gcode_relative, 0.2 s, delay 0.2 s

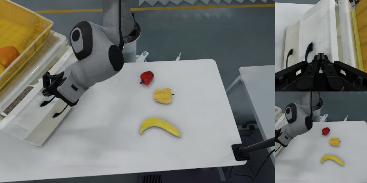R 600 -286 289, -5 -82 -57, -37 -52 77, 1. Camera 931 7 862, -47 5 -88, 9 100 1

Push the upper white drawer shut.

G91 G1 X0.3 Y0.8 Z0.4 A0.0 B0.0 C0.0 S0.0
